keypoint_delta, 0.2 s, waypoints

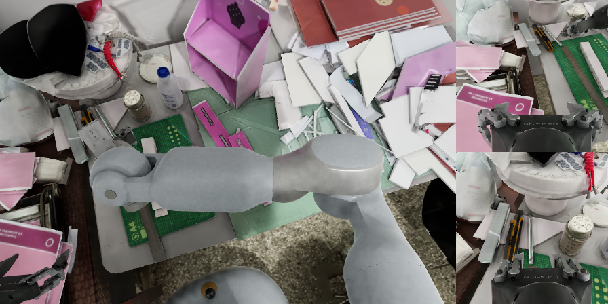R -288 698 276, -37 74 56, 83 -1 56, 45. L -375 635 -3, -5 79 61, 100 0 8, 101. Camera 766, 0 95 31, 100 0 0

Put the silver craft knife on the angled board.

R528476465474499481523500516 L499500500506499500497500500
